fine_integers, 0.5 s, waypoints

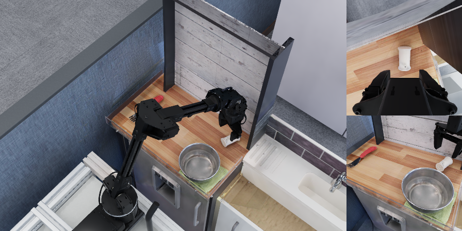R 369 -80 84, 0 0 -100, -34 -94 0, 50. Camera -238 -409 1181, 41 37 -84, 66 -75 -1
36862,-7978,8350,-30895,5476,61,4978

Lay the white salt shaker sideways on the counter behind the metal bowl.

35723,-7394,12607,-30919,5535,-101,5120
